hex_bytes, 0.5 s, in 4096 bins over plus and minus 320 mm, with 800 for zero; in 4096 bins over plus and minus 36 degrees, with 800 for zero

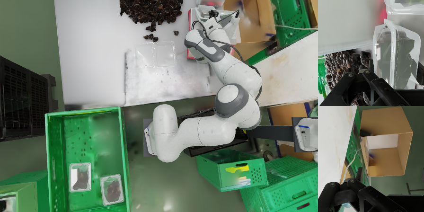R 1059 769 323, -1 89 46, -100 -1 -1, 88. L 378 957 613, 4 56 83, -3 83 -56, 59. Camera 1165, 9 99 10, 100 -9 0

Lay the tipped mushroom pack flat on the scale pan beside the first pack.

8008008008008008000007FD80280D80E7FA8022B6
